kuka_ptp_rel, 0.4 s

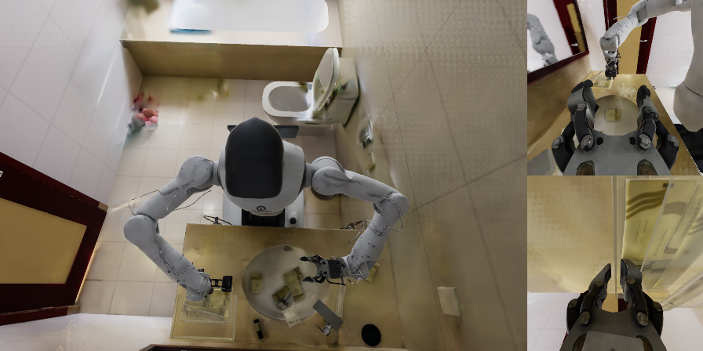R joints 6 -44 -27 -93 -28 -34 56, 408 -245 34, 1 0 -100, 100 0 1, 15. L joints 44 -20 -14 -91 67 -42 66, 326 181 237, 9 -99 14, -99 -10 -3, 71. Camera 387 19 1372, -39 -1 -92, -3 100 0

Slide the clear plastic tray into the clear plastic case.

R: PTP_REL {A1 2.14, A2 7.11, A3 0.09, A4 -12.94, A5 -8.41, A6 9.85, A7 1.01}
R: GRIP(47.1)
L: GRIP(72.0)
